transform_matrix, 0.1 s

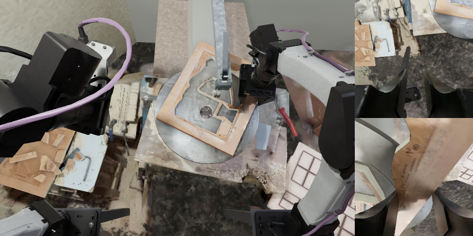R 363 -230 14, 12 -1 -99, -11 -99 -1, 51. L 222 158 256, 46 -15 -87, -30 -96 1, 27. Camera 55 1 738, 32 0 -95, 1 -100 0
right matrix: 0.987 -0.112 0.118 0.363 -0.112 -0.994 -0.006 -0.230 0.118 -0.007 -0.993 0.014; gripper: 0.051
left matrix: 0.837 -0.296 0.461 0.222 -0.255 -0.955 -0.150 0.158 0.484 0.008 -0.875 0.256; gripper: 0.027

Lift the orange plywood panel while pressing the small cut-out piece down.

right matrix: 0.989 -0.111 0.102 0.351 -0.110 -0.994 -0.016 -0.252 0.103 0.005 -0.995 0.016; gripper: 0.020
left matrix: 0.802 -0.298 0.518 0.219 -0.249 -0.955 -0.164 0.097 0.543 0.003 -0.840 0.239; gripper: 0.026
